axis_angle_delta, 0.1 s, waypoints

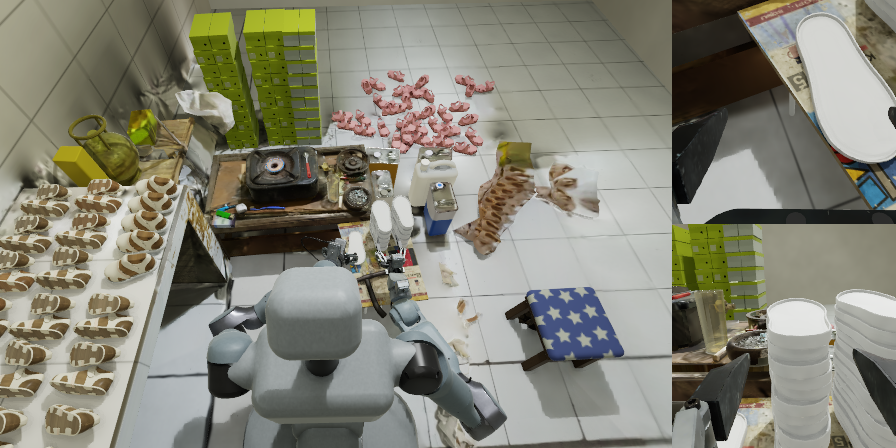R 515 -230 425, 99 11 3, 11 -99 2, 70. L 521 -61 329, 69 -22 -69, -30 -95 0, 100. Camera -166 -37 1580, 55 0 -84, -2 -100 -1

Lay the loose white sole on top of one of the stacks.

right position: -0.2 0.3 3.1; rotation: -0.78 -0.58 0.21 4.8; gripper: 7.0
left position: 0.1 -0.9 -0.3; rotation: -0.06 0.16 0.98 2.5; gripper: 9.9
